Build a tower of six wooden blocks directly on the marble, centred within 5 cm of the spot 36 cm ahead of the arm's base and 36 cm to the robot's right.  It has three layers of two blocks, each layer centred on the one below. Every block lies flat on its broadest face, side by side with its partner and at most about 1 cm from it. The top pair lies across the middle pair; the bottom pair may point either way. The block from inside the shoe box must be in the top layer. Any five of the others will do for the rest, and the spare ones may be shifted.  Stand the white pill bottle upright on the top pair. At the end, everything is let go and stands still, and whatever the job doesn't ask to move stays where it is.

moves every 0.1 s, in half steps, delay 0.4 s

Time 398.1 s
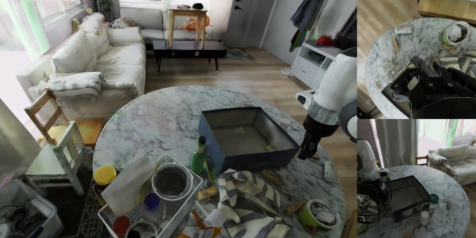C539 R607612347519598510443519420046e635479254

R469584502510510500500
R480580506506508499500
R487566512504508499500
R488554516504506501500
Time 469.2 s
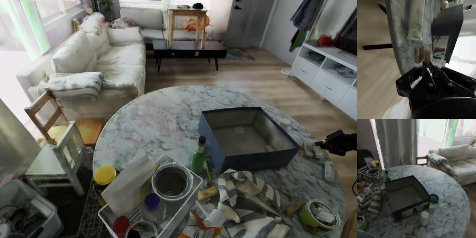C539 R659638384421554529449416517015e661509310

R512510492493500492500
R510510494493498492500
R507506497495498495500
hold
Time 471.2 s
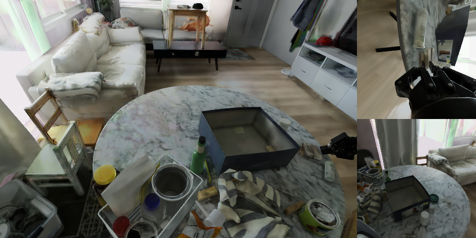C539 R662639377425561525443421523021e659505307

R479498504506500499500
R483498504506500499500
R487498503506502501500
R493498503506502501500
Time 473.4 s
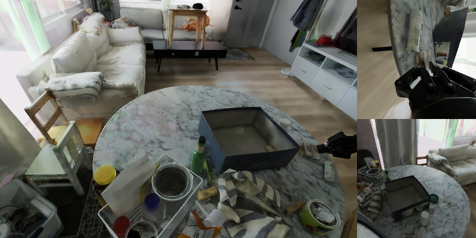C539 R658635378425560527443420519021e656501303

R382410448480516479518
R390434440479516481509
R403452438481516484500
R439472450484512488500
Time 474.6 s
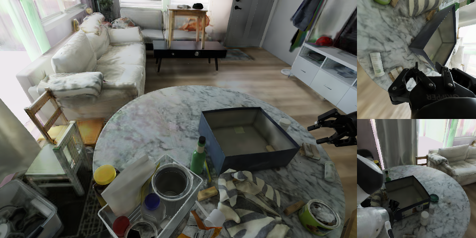C539 R628609368444577530435437542060e641480265

R435484470486512491500
R433484469486514491500
R422486465484516488500
R436488472488512491500
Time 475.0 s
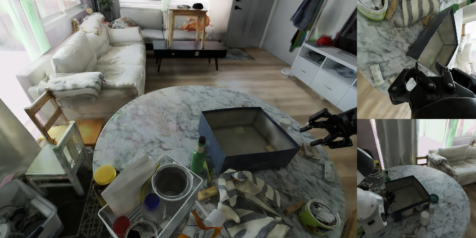C539 R616607362451582528434444550060e638479257

R431488471486512491500
R429490468486514491500
R419492466482516490500
R434492474485514493500
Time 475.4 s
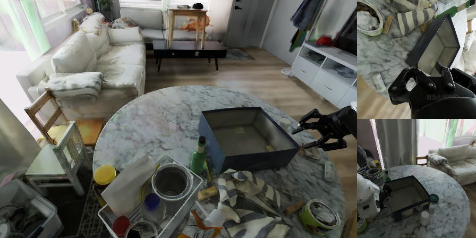C539 R606606357457586526435450557060e637478251

R430494473485514493500
R429496470485516493500
R417498466482518490500
R434498474485514493500
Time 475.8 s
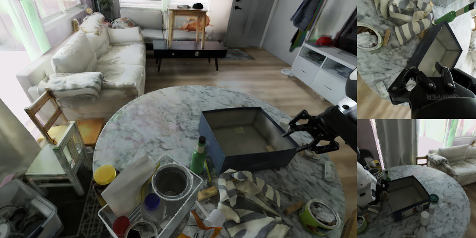C539 R596605352462590523436457564060e635478247

R432500475485514493500
R429500477483516492500
R416502472481518492500
R430500481483514494500
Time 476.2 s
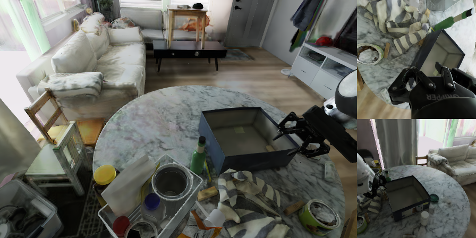C539 R585605347467592519439463570060e632479244

R425502480481514494500
R422508481478516495500
R409512476475518495500
R424512484478514495500
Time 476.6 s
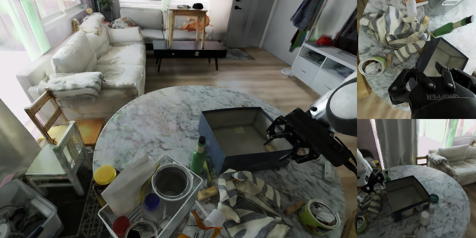C539 R576606341471594517443469576060e630479243

R420516483477514495500
R418520482475516495500
R406524480473518494500
R421520487476514497500
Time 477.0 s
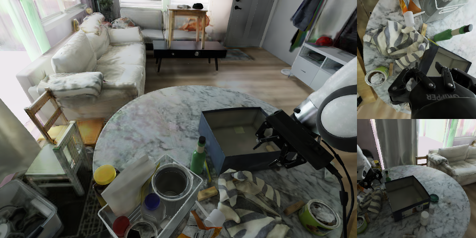C539 R568606337474596514447474580060e628479244

R421528489476514497500
R419536489476516497500
R411546485474518496500
R424536490478514497500
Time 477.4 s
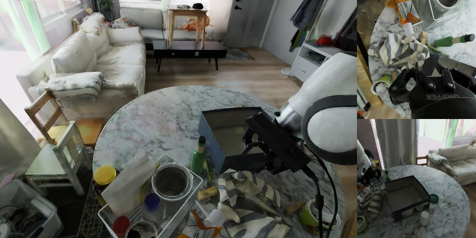C539 R556609332478597508452481586060e626480249

R425548498478514497500
R425556504480514498500
R417570505480516498500
R427560505484512501500
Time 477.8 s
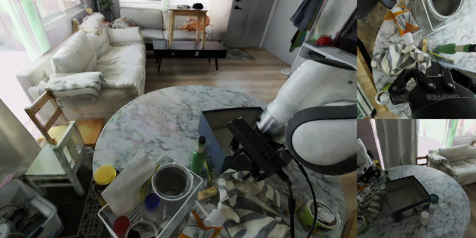C539 R547614328480598503457489589060e623481259

R435568508485510503500
R448568515487510501500
R455566519490510500500
R459562520492508500500
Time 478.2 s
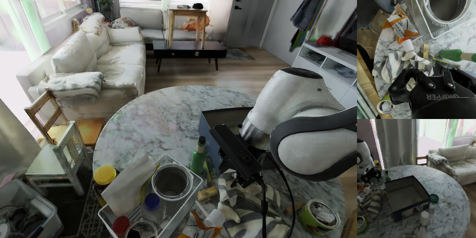C539 R540621327481598498461495592060e621483271

R463552519494508499500
R470546518496506499500
R476540517496506499500
R480536516496506499500
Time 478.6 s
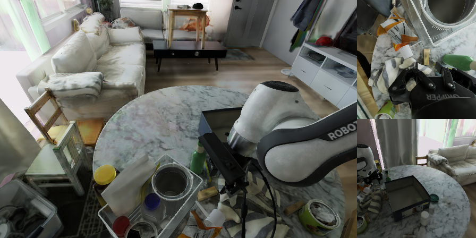C539 R535629327480598494463498593060e618488281

R484532517497504497500
R484532517
R486530515
R489528512
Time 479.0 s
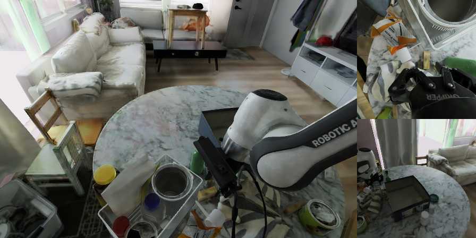C539 R533634327480598493464499593060e616491286

R491524512
R491520514498506498500
R491516514498506498500
R491514514
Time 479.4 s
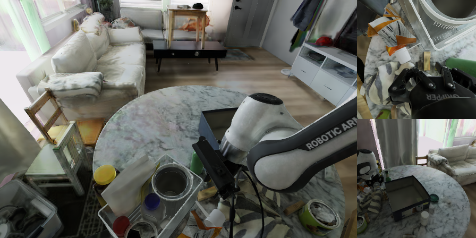C539 R533637327480598493463500593060e615492288

R491512514
R491512514
R491512512
R492510509
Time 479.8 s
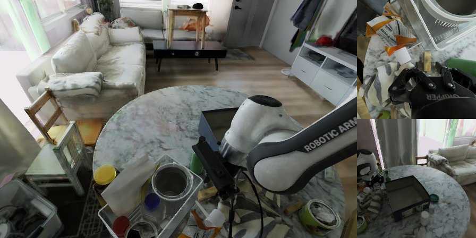C539 R533637327480598493464500593060e615493289

R495506503
hold
hold
R505496497
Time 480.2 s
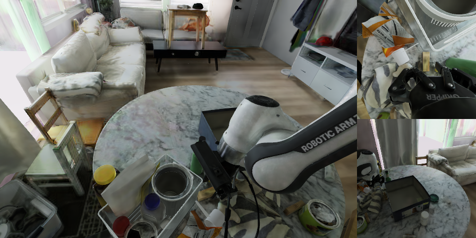C539 R532639328480598493465500594060e614494290

R507496497
R507496497
R504496499
R504494499
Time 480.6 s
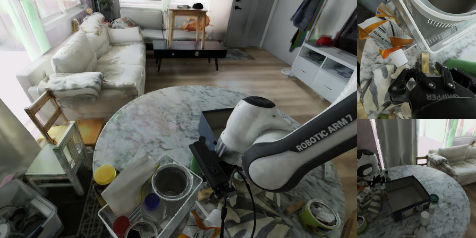C539 R531640329480598492466500594060e614495292

R504494501
R504494501
R502496500
R502498498
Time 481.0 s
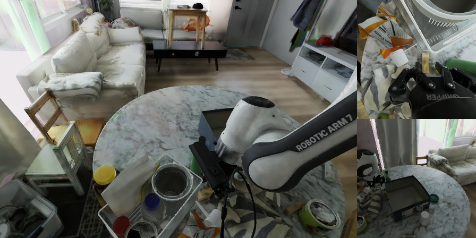C539 R531640328481598492466501594060e614495292

hold
hold
hold
hold
hold
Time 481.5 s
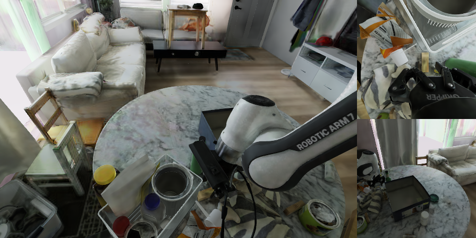C539 R531639329481598492466501594060e614495291

R503512497500498500500
R501518496500496500500
R498522498
R496524501
R493528503502496502500
R491530504
R489532502
R487532501
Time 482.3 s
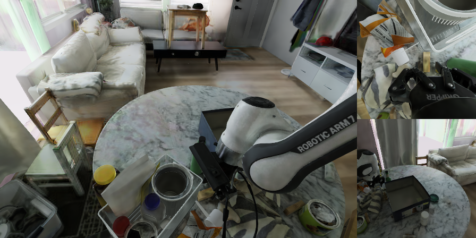C539 R532640328482598492464501593060e613495291

R487528503501500506500
R487522505
R486516507
R486512507
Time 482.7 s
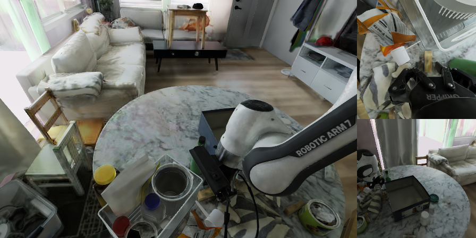C539 R533643327483598492463501593060e612496292

R486512507
R489512506
R493510505
R495506505
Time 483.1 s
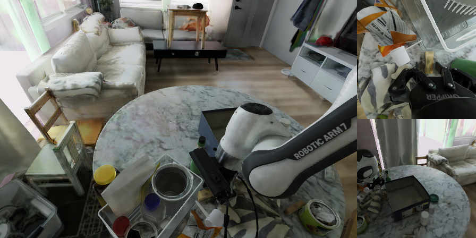C539 R533644327483598492463501593060e612497293

R495500505
R495498505
R497496503
hold
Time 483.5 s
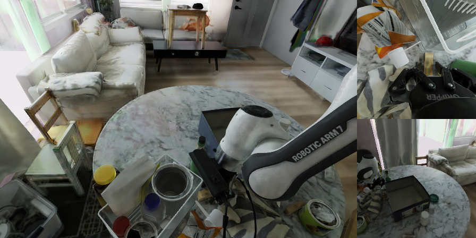C539 R532646327481598492463500593060e611498294

hold
R503500497
R503500497
R503500497
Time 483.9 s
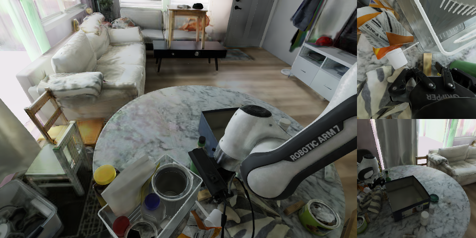C539 R531645328480598493464500593060e611498295

R503500497
R503500497
R503500497
R503500497
R503500497
R503500497
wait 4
R502498500500500500460
R502498500500500500460
R502498500500500500460
R502498500500500500460
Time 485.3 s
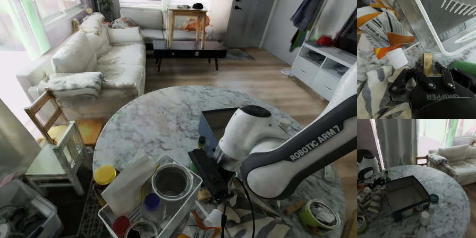C539 R531646328481598492463500593060e611498295

R502498500500500500463
R502498500500500500472
R502498500500500500475
R502498500500500500475
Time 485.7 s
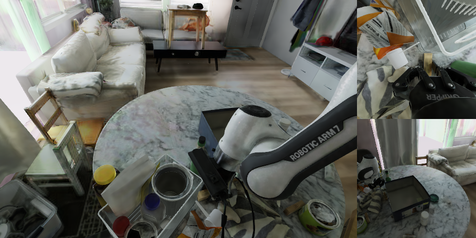C539 R531646327481598492463500593029e611498295

R502498500500500500475
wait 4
R504492501
R504484499
R507468497
R509454496
R511430496
R511414496
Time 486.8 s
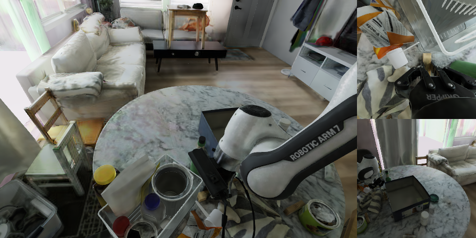C539 R531645328481598492463500593025e612497294

R520388504
R527368510500504500490
R555364520502508500490
R578366527502512500490
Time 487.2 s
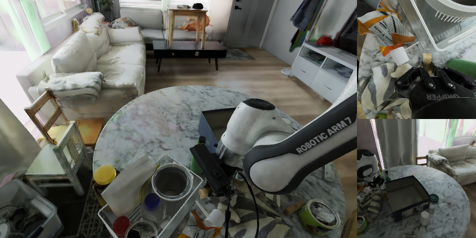C539 R532638328481598492463501593025e615493289

R594396528504512501490
R596422527504512501490
R593444524502512500490
R568464517502510500490
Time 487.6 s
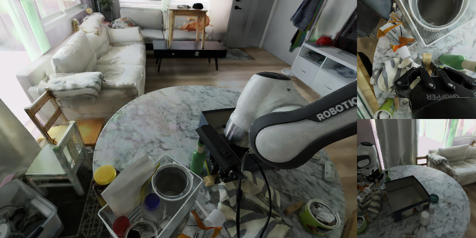C539 R537620331481598491465502594025e620486277

R565472522502510502490
R568476527502510502490
R577476531502512502490
R562478528500510502490
